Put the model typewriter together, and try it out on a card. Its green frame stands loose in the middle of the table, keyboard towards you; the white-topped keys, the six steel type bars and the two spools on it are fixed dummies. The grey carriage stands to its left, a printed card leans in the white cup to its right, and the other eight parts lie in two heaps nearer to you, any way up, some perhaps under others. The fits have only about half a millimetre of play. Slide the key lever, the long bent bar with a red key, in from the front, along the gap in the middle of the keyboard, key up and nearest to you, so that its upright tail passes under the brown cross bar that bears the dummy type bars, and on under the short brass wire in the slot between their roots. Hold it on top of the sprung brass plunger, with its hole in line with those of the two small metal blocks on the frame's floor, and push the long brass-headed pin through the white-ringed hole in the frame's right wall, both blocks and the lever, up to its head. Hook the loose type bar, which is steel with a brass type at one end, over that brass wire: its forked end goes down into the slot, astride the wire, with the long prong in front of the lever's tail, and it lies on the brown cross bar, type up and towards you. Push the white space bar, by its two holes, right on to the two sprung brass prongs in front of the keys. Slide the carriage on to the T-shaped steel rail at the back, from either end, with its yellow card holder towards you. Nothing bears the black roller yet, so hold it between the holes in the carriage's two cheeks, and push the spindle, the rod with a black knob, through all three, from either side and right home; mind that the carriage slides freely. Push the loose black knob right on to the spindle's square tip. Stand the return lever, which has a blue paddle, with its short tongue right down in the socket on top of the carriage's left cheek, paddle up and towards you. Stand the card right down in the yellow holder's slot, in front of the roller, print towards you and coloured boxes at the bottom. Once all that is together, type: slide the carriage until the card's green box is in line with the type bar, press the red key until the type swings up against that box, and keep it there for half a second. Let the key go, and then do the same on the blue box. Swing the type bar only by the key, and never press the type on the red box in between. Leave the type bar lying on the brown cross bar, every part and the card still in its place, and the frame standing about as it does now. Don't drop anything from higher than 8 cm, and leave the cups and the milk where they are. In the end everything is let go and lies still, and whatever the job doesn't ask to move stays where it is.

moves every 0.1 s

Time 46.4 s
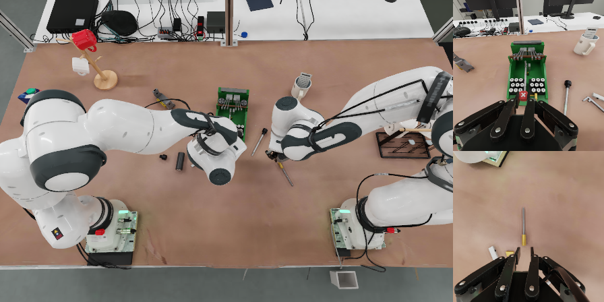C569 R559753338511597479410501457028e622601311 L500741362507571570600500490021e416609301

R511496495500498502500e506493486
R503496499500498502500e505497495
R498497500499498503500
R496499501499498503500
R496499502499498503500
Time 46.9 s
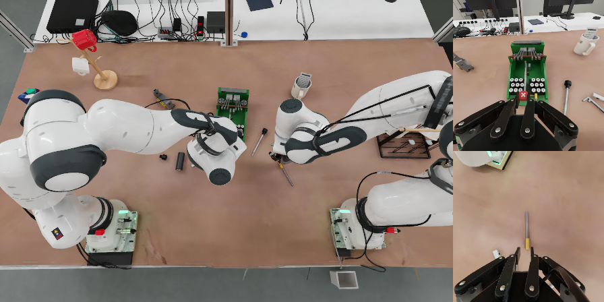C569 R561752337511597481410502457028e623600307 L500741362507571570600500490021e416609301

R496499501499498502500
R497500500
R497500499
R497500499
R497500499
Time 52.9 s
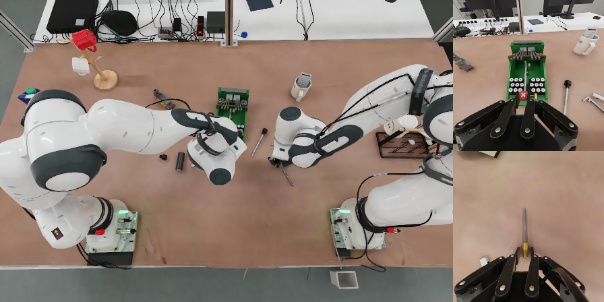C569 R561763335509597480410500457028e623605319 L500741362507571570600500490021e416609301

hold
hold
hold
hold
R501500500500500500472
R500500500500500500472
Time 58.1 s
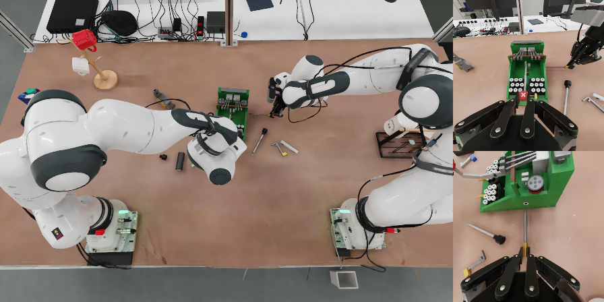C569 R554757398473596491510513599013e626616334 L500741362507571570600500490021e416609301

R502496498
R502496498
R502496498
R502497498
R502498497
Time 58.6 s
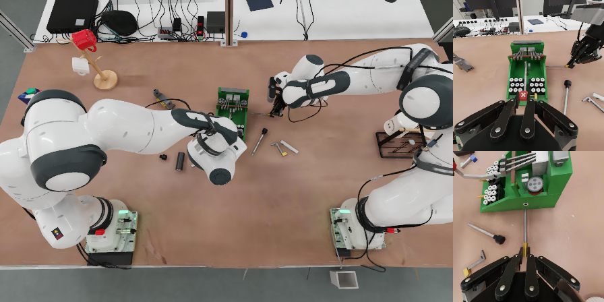C569 R554757398472596491509512599013e626616333 L500741362507571570600500490021e416609301

R502499496
R502500496
R502500496
R501500497
hold
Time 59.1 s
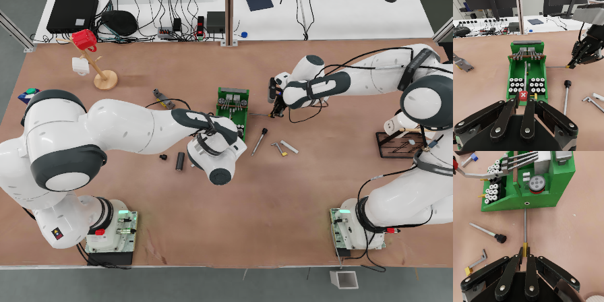C569 R555757397473596491509512599013e626615333 L500741362507571570600500490021e416609301

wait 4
L501501501
L501501501
L502503503
L503505504500501499490
L504507506
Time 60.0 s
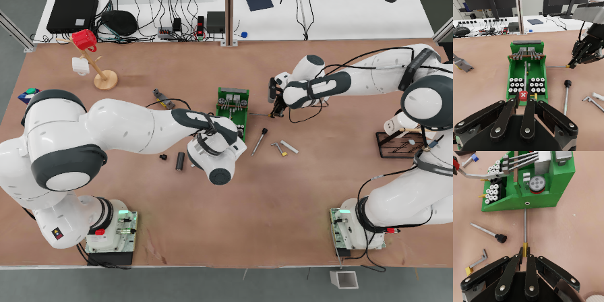C569 R555756397473596491509512599013e626615332 L500741362507571570599500489021e416609302

L504508507500501498490
L504508507
L505508506
L505508506
L506508505
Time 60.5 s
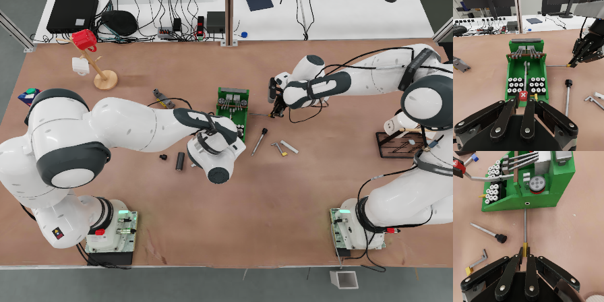C569 R555756397473596491509512599013e626615332 L500743363509571570599500488021e417610303

L505508505
L504509504
L504508506
L504506508
L504504509
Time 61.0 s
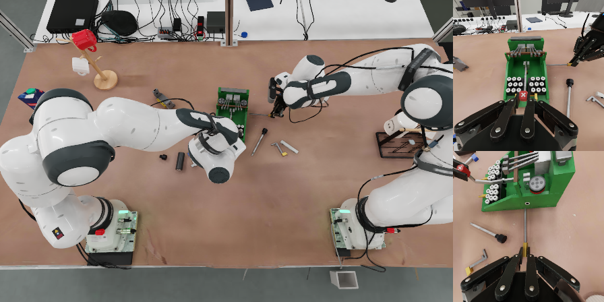C569 R555756397473596491509512599013e626615332 L501746364509571570599499488021e418611304

L504503510
L504502509
L504501508
L504501506
L504501505
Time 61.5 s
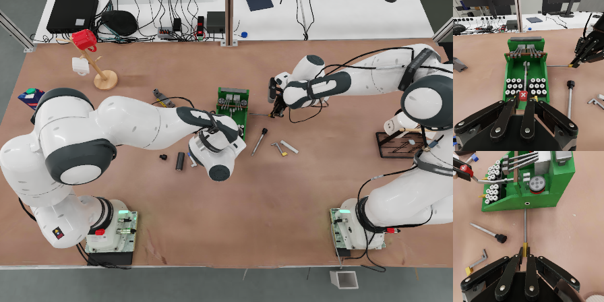C569 R555756397473596491509512599013e626615332 L501746366509571570599499489021e418612305

L504501504
L504501504
L503501503
L502501502
hold
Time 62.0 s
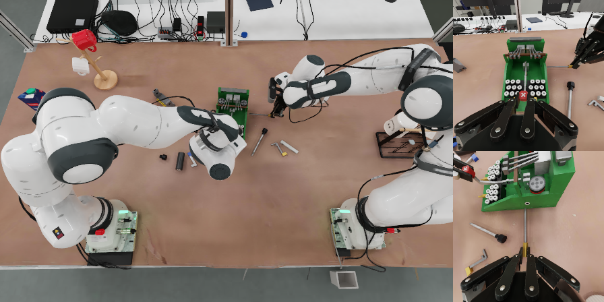C569 R555756397473596491509512599013e626615332 L502746367509571570599499489021e419613306

hold
hold
hold
hold
hold
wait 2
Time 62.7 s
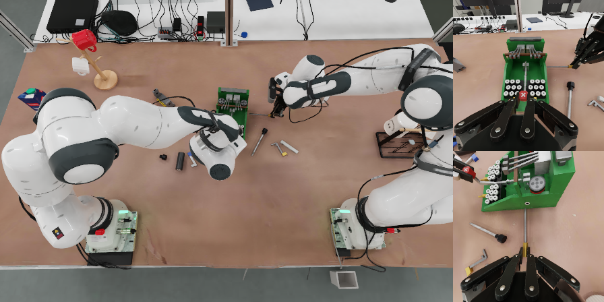C569 R555756397473596491509512599013e626615332 L502747367509571570599498489021e419613306

L500499501
hold
L500499502
L500499503
L500499505
L501499506
L501500508
L501500509
L501501511
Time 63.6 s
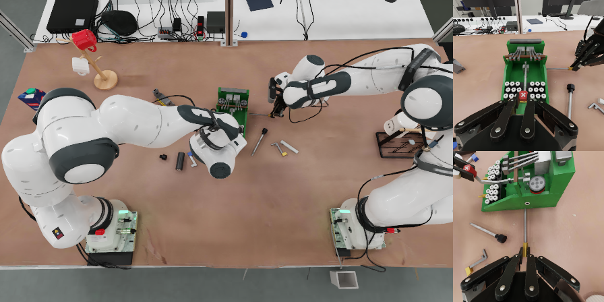C569 R555756397473596491509512599013e626615332 L502746369509570571599498489021e419613306

L501502512
L501503512
L501504512
L501504512
L501504513
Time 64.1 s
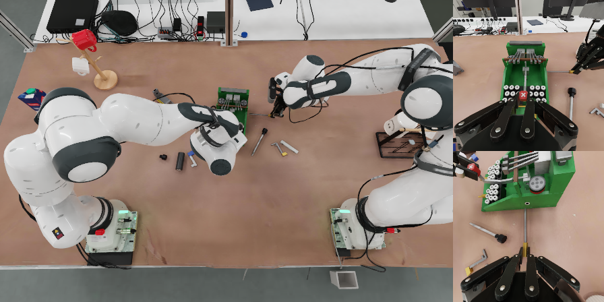C569 R555756397473596491509512599013e626615332 L503746372509570571599497490021e419614306

L501504513
L501503514
L501503514
L501503514
L501503514
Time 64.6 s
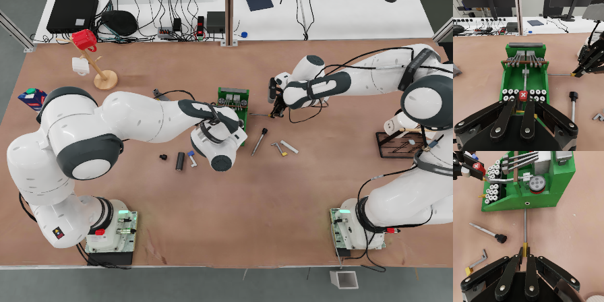C569 R555756397473596491509512599013e626615332 L503746376509569571599497490021e420615308

L501503514
L501503513
L501503513
L501503512
L501503511
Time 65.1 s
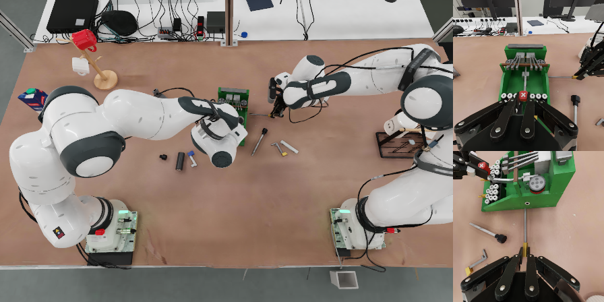C569 R555756397473596491509512599013e626615332 L503746379509570571599497490021e420616309

L500503510
L500503509
L500502507
L500502506
L500502505
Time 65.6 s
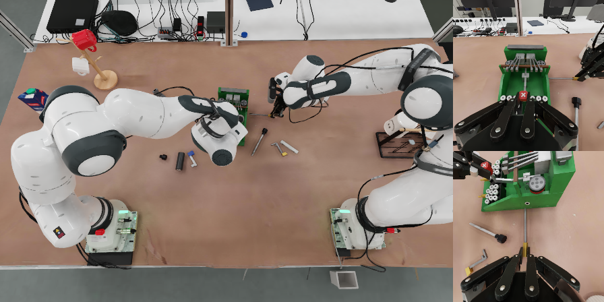C569 R555756397473596491510512599013e626615332 L503746381509570571599497490021e420616310

L500502505
L500502505
L500502504
L500502502
hold
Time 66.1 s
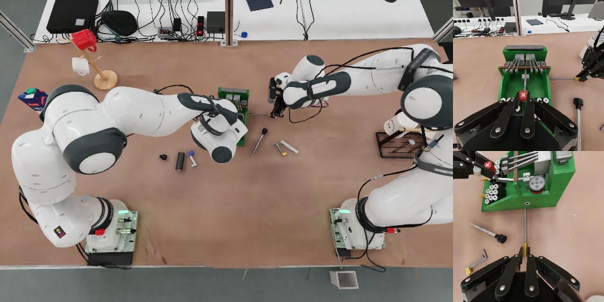C569 R555756397473596491510512599013e626615332 L503747383509570571599498489021e420617311

L500501498
L500500498
L500500498
L500500498
L500500498
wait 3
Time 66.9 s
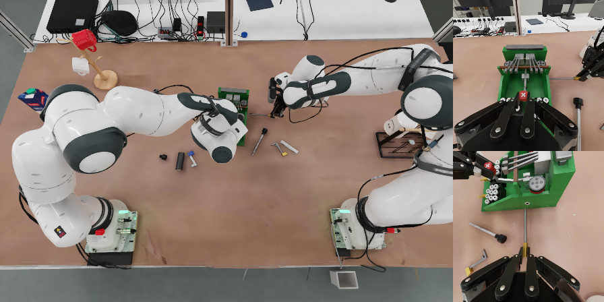C569 R555756397473596491510512599013e626615332 L503747382509570570599498489021e420617312

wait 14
L500500499500500499490
L500500499
L499500498
hold
hold
hold
hold
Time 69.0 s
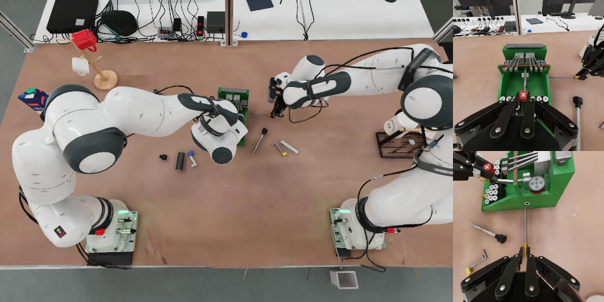C569 R555756397473596491510512599013e626615332 L503747382509571570599498489021e420617311

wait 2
L500498501
L500498501
L499498501
L499498501
L500498502
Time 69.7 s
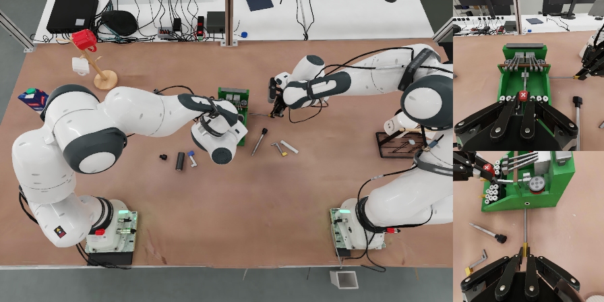C569 R555756397473596491510512599013e626615332 L503747381509571570599498489021e420617311

L500498502
L500498502
L500498502
L500498501
L500498501
L500498501
hold
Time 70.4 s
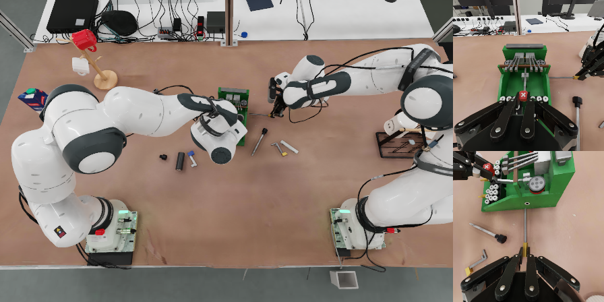C569 R555756397473596491510512599013e626615333 L503747382510571570599497488021e420617311

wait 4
R500500501
R499500502
R497500503
R495500503499500500490
R494500503
R494500503
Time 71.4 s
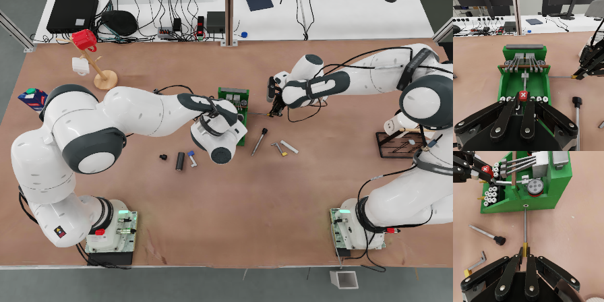C569 R553756398472596491510512599013e625616333 L503747382510570570599497488021e420616311

R495500502
R497500502
hold
R500500500
hold
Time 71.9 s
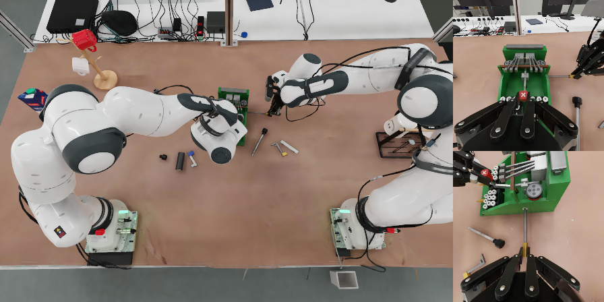C569 R551756399472596491510512599013e625617334 L503747382510570570599497488021e420616311

R502500499
R502500499
R503500499
R503500500
R502500500
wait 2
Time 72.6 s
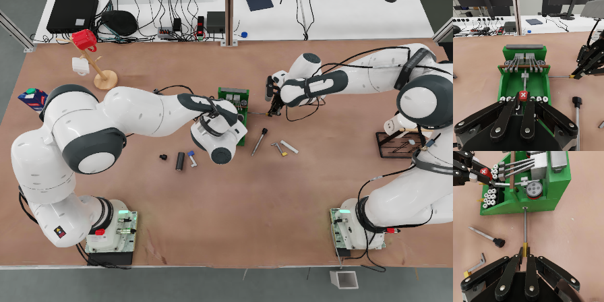C569 R552756399473596490510513599013e625617334 L503747382510570570599498488021e420616311

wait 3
R500500499501501501490
R500501499501501502490
R499502499501501503490
R499502499501501504490
R499502499501501505490
R499502499501502505490
R498502499501501505490
R498501498501501505490
R497500497501501505490
R498499497501500504490
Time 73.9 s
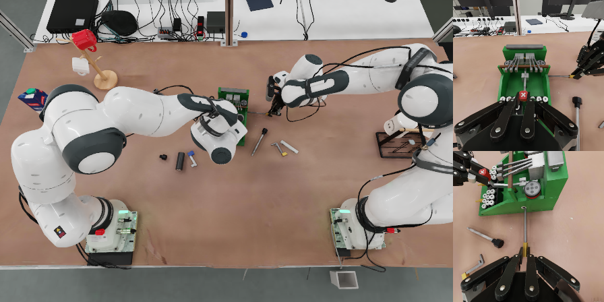C569 R552757399470595491511512599013e626617334 L503747382510570570599498488021e420616311

R498498498
R498497499
R498497500
R499497501
R499496501
R499496501
R499496501
R498496502
R497497502501500500490
R495497502502500500490
R492498502503500500490
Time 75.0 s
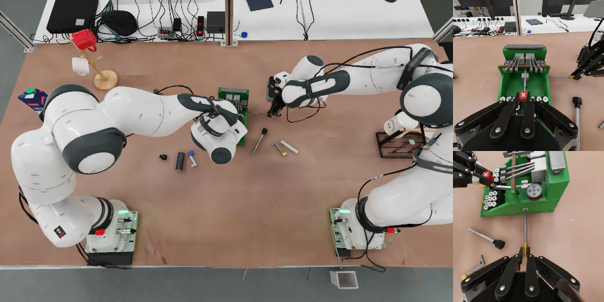C569 R551757398468594492510512599013e627617334 L503747382510570570599498488021e420616311

R490498502504500499490
R490499502503500499490
R490499501503500499490
R491500501503501498490
R493501501503501498490
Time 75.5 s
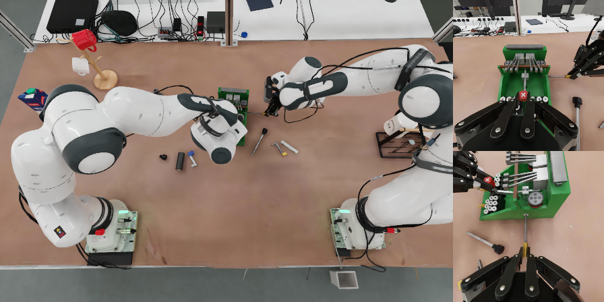C569 R547756399467594495509508599013e625617334 L503747382510570570599498488021e420616311

R493501501503501497490
R494502501503502497490
R495503501502502497490
R495503501503502497490
R495503501503502497490
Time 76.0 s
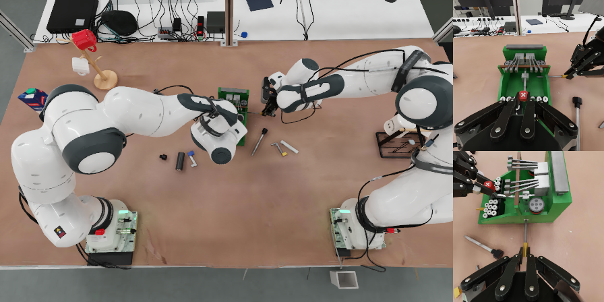C569 R544755399466594498509505599013e623617334 L503747382510570570599498488021e420616311

R496503501503502496490
R495503501503502496490
R495503501503501496490
R496503501503501496490
R496503501503501496490
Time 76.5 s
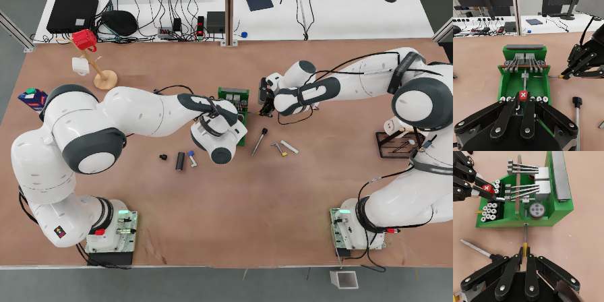C569 R541756399466594501509502600013e621617333 L503747382510570570599498488021e420616311

R495503502503501496490
R496503502503501496490
R495503502503501496490
R494503502504501496490
R495503502503501496490
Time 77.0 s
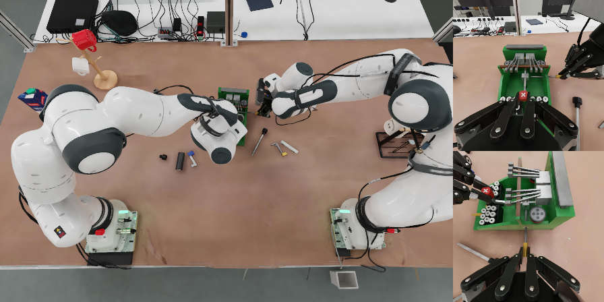C569 R538756400467594504510499600013e619617333 L503747382510570570599498489021e420616311

R495503502503501496490
R495503502503501496490
R496503502503500496490
R496503502503500496490
R496503502502501496490
